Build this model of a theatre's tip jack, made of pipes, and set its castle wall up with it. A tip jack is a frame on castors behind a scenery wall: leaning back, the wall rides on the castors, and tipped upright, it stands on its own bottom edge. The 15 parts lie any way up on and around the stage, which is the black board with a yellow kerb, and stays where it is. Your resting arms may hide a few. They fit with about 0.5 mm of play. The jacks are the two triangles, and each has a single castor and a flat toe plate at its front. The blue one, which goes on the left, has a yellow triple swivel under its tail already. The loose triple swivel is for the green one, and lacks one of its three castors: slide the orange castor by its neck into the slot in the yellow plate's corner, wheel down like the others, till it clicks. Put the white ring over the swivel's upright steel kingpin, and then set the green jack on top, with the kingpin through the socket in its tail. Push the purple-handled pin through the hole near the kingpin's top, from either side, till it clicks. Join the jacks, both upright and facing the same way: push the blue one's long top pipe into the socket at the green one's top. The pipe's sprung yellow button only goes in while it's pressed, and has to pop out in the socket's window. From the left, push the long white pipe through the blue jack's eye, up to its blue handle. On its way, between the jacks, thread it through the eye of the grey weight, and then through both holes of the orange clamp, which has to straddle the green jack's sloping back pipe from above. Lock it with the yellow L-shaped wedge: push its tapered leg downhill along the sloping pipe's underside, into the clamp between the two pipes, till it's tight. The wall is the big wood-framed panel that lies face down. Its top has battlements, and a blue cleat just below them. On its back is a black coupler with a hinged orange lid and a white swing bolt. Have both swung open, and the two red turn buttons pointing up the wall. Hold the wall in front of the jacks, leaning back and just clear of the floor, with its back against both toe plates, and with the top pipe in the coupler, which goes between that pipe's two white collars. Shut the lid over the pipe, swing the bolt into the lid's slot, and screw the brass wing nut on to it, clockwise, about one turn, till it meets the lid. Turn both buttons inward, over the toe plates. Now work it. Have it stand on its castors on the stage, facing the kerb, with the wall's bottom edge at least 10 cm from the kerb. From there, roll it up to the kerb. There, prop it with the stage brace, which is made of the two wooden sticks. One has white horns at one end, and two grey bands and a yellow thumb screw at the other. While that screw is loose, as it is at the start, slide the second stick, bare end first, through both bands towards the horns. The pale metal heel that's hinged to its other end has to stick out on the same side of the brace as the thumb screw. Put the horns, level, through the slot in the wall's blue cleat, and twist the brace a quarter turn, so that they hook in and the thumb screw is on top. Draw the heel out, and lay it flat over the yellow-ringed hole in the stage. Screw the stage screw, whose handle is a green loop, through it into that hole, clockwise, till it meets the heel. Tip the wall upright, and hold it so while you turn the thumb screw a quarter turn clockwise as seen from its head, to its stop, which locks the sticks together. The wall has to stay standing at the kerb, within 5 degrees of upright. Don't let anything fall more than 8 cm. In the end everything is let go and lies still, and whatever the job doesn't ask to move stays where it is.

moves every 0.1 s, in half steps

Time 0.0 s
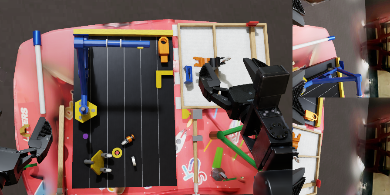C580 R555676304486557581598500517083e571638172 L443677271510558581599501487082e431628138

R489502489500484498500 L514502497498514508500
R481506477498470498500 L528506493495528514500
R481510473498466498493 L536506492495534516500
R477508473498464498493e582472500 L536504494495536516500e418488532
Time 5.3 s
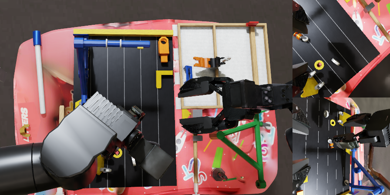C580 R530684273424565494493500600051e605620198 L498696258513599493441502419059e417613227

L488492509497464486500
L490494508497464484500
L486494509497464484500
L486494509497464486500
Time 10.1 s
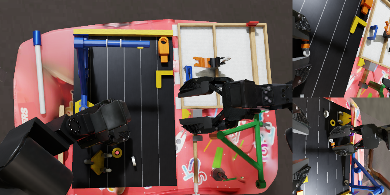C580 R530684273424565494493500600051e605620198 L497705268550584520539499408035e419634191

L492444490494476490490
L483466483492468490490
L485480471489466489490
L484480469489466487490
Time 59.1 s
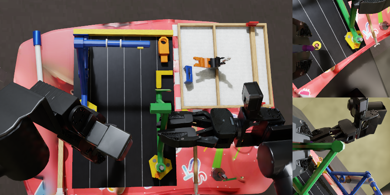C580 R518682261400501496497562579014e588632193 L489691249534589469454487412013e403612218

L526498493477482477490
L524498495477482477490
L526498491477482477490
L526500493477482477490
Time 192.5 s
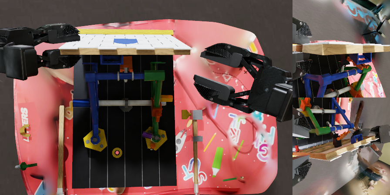C580 R534654293425554538518462591037e617609190 L472668306569565532504541409014e400619204

R497518556503476482500 L494498504
R498514546503482486500 L494498504
R494514532503488490500 L494498504
R489516523502492494500 L494498504
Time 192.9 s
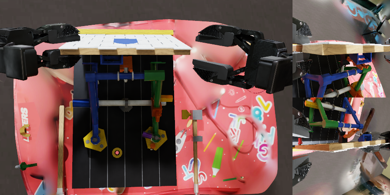C580 R533657301426561530503459591037e612611202 L472668306569565532504541409014e400619204

R487514515500494496500 L494498504
R493512512500494496500 L496498504
R493510510502494496500
R495510510
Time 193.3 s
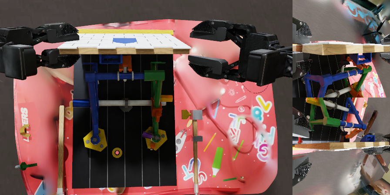C580 R531659304427562528499458591037e609612206 L471668306569565532504541409014e400619204

R492510508500496498500
R494510508500494496500
R494506506
R498502504
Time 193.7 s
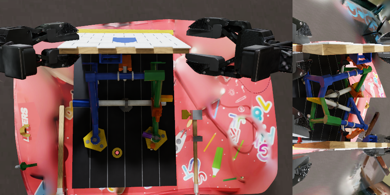C580 R530660305428564526496458591037e608613208 L471668306569565533504542409014e400619204

hold
hold
hold
hold
R488512503500500498495
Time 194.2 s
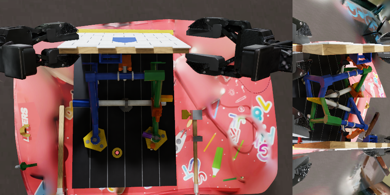C580 R530661306428564526496458591037e607613209 L471668306569565533504542409014e400619204

R478522507500500498495
R482516505
R488514507
R486514509
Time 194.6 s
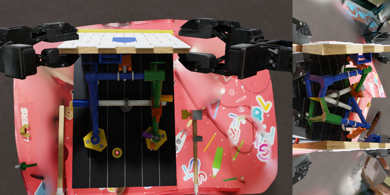C580 R526664307428564526495458591033e604615210 L471668306569565533504542409014e400619204

R482514505
R488510505
R490508504
R490510504
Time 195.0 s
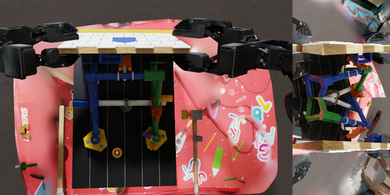C580 R524667308428564526495458591033e602616211 L471668306569565533504542409014e400619204

R490510504
R490510504
R494504502500502500468
R498502500500502500468
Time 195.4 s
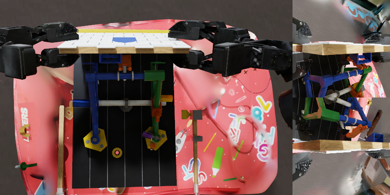C580 R522668308428564526496458591019e601617212 L471668306569565533504542409014e400619204

R500500500500500500478
R502500500500500500487
R502500500500500500486
R500500500500500500486
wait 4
L500500500500500500514
L500500500500500500513
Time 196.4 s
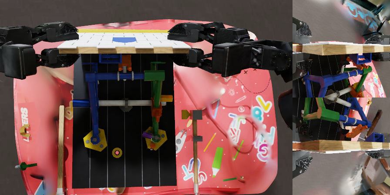C580 R522668308428564526496458591015e601617212 L471668307569565533504542409018e400619204

L500502500500500500511
L502504498498500500505
L502502498
L502502498
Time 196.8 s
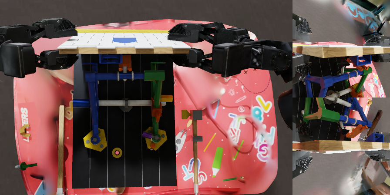C580 R522668308428565526496458591015e601617212 L471668307569565533504542409026e400619204

L504504496
L504504496
L481484487
L461464478
L447458477
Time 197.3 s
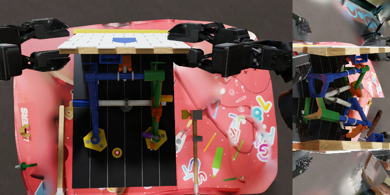C580 R522668308428564526496458591015e601617212 L466662304569564533504541409026e396617201

R502504494 L458462464498490494496
R501508486 L466466454495478488500
R501510482 L477476443491474484492
R501508482 L485480441491472484494
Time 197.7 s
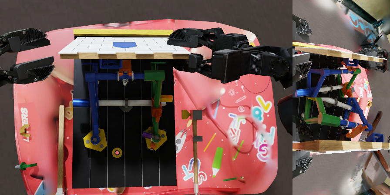C580 R522670305428564526496459591015e601618210 L460654296569559542523538410021e389614188

R501508486496498500490 L497486438491472484491
R499506488492498500490 L507490434491472482493
R500506492492500500490 L521496435491472482492
R500508492492500500490 L529500438491472482494
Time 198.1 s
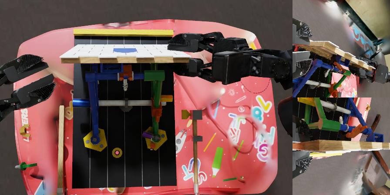C580 R522672303428565523496463593015e602618210 L462651285565553554546529416012e388615172

R500506496 L541502444491472480494
L546504450491472480500
L552508457491472480491
L554510463491472480493
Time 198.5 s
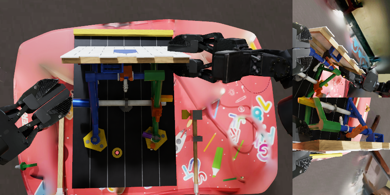C580 R522672303428566522496464593015e601618210 L470651277559547566567518428001e397621160

L557514477491474480500
L552516489493478484500
L542514496495484488500
L526508497496492492500
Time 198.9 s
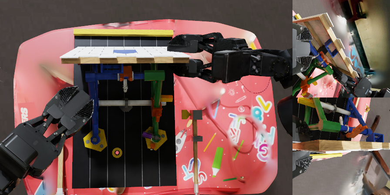C580 R522672303428566522496464593015e601618210 L478653276553544572578509438000e408627155

L520508499496494494500
L520508503498492494500
L522508503498492494500
L518508503498492494500
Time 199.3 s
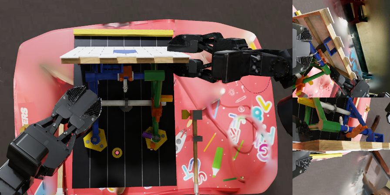C580 R522672303428566522496464593015e601618210 L482655277550543575582504443000e414630154

L516508501498492494500
L516508501498494496500
L516508501498494496500
L512506501498496496500
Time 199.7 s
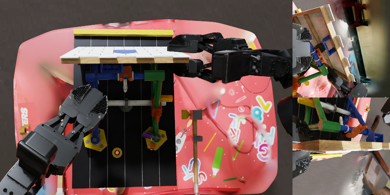C580 R522672303428566522496464593015e601618210 L485656278548543577585501447000e418631154

L508504498
L504502498
L502502498
L502502498
L502502498
L502502498
L502502498
L502502498
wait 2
R500498498498500498490
R500496494494500498490
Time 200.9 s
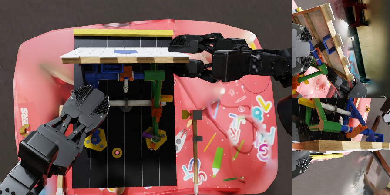C580 R523672302428567521496466594015e601618210 L485656277548543577585500447000e419632154

R498492492
R500492494496498500490
R502494494
R504494496496500500490
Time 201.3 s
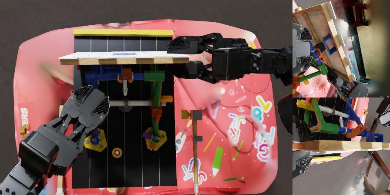C580 R522671301428567518495469595015e601617211 L485656277548543577585500447000e419632153

R502496496494500500490
R502494498
R500496498498500500490
R500498498496500500490
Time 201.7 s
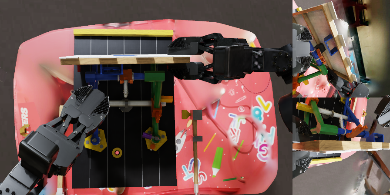C580 R522671300428568516495472596015e602617211 L485656277548543577585500447000e419632153

R500496498
R500496498496500500490
hold
hold
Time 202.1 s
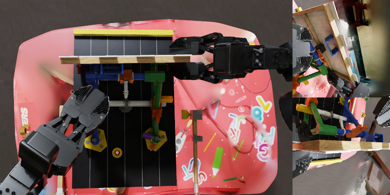C580 R523671300428568514495475597015e601617211 L485656277548543577585500447000e419632153

hold
hold
L510498503502486500500
L520494507502472500500
L534490504502470496500
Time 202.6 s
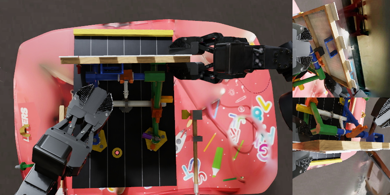C580 R523671300428568514495475597015e601617211 L487656279536542583591501459000e426633152

L534486506504470498500
L532490504502470498500e552510505
L534490504502470496500e545510514
L534488508504470498500
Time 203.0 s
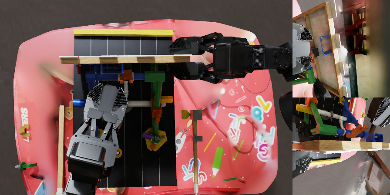C580 R523671300428568514495475597015e601617211 L491654280515540590598502483000e438635152

L534486508504470498500
L532488508504470498500e555508523
L530488508502470498500e548508532
L523496521502484498500
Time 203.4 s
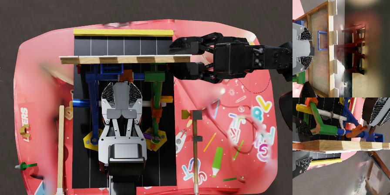C580 R523671300428568514495475597015e601617211 L497653282496539592600501504000e449637156

L514502533
L497512518e474510533
L496510500e459508526
L500514492
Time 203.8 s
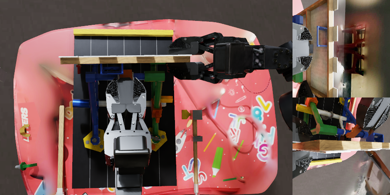C580 R522671300428568514495475597015e601617211 L498655284495539592600500505000e446638161

L500516490
L500518490e465502514
L498520490e457504522
L500514494
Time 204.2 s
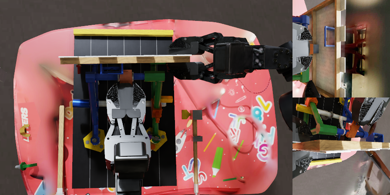C580 R522671300428568514495475597015e601617211 L498659282495539592600500505000e441638163

L500516490
L500518490e473500511
L498522492e467500520
L500518498
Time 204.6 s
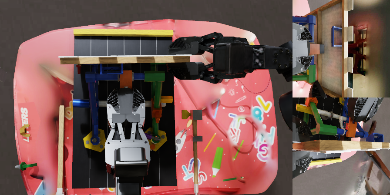C580 R522671300428568514495475597015e601617211 L498663280495539592600500505000e437639164

L500518498
L498520500
L498520502e479500521
L498520506e477502527
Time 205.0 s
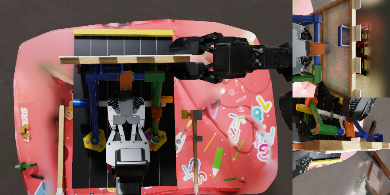C580 R522671300428568514495475597015e601617211 L498667280495539592600500505000e435639166

L499516512
L499516512
L497518512
L497508510e491500518
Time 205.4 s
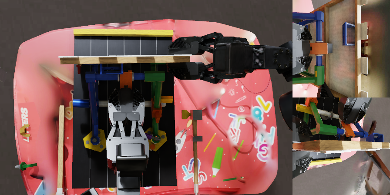C580 R522671300428568514495475597015e601617211 L498670282495539592600500505000e434639168

L496500506e489500515
L499492486
L500490466
L502508462
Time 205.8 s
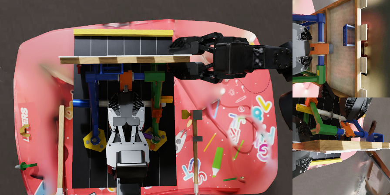C580 R522670300428568514495475597015e601617211 L498670278495538592600500505000e432638168

L501524470
L499528474e484496499
L499518484e484498507
L500514496
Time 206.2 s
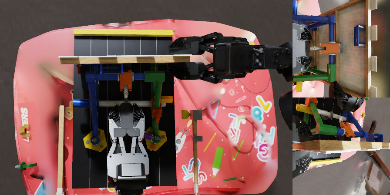C580 R522670300428568514495475597015e601617211 L498674274495539592600500505000e430638167

L498514500
L498516500
L498514500
L498514500
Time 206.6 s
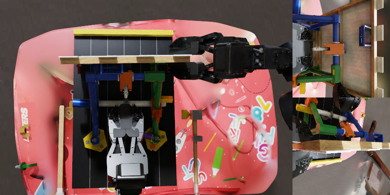C580 R522670300428568514495475597015e601617211 L498677274495538592600501505000e430638167

L500514500e493500512
L500512498e491500514
L498504502
hold
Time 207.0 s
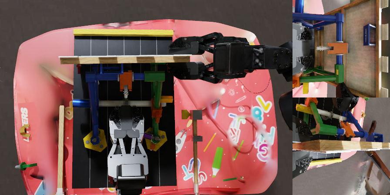C580 R522670300428568514495475597015e601617211 L499679273495538592600500505000e430638169

L496500502
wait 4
L500510510
L501520518
L501518524
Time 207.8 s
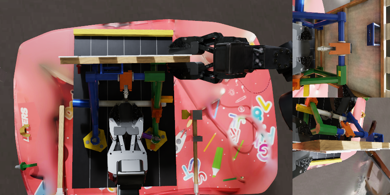C580 R522670300428568514495475597015e601617211 L498682275495538592600501505000e431638170

L501514526
L499502530
L500494532e496500530
L499486518e489500525
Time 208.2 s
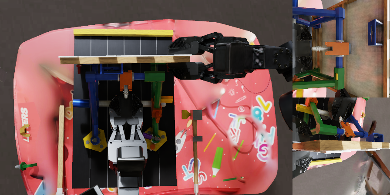C580 R522670300428568514495475597015e601617211 L498683281495539592600500506000e431639174

L500484502
L504486492
L503488490
L503486488
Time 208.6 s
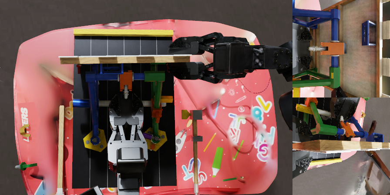C580 R522670300428568514495475597015e601617211 L498680280495538592600500505000e430639175

L501486488
L501486490
L502486492e486498507
L502484494e486498509
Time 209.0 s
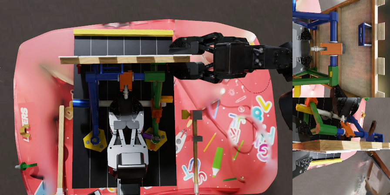C580 R522670300428568514495475597015e601617211 L498677278495539592600500506000e428638175

L502482496
L502482496
L502482496
L502482498
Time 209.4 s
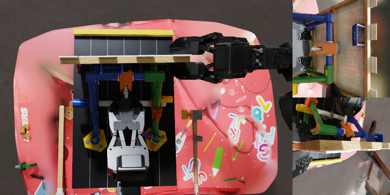C580 R522670300428568514495475597015e601617211 L498674277495538592600500505000e427638175

L502484500
L500484502
L498482504
L498482508
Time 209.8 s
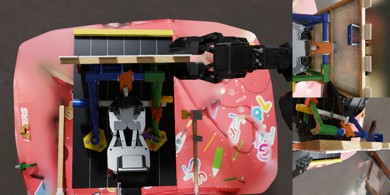C580 R522670300428568514495475597015e601617211 L499671277495539592600500505000e427638175

L499482510
L498488506
L498494504
L500496490
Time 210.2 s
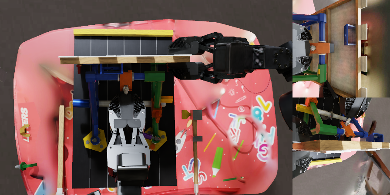C580 R522670300428568514495475597015e601617211 L498669278495538592600500505000e427638176

L501494480
L503496476
L503498478
L501498482
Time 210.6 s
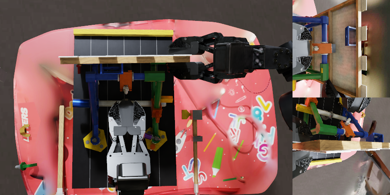C580 R522670300428568514495475597015e601617211 L498668274495538592600501505000e426638174

L501496484
L501496484
L501496484
L501498488
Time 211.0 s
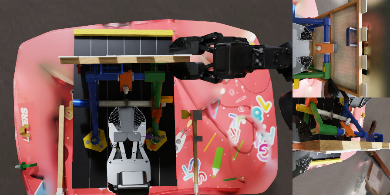C580 R522670300428568514495475597015e601617211 L499668271495538592600501505000e425637172

L500498494
L500500498
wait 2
L484508497490512508514
L466516494481522515507
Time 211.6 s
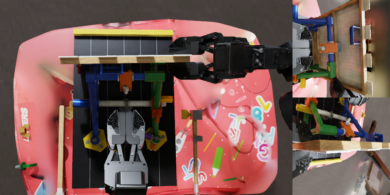C580 R522670300428568514495475597015e601617211 L497670269499544590600504499003e421636173

L452512498479522519507
L454510498479522519500
L456510500479522519507
L454512500479522519506
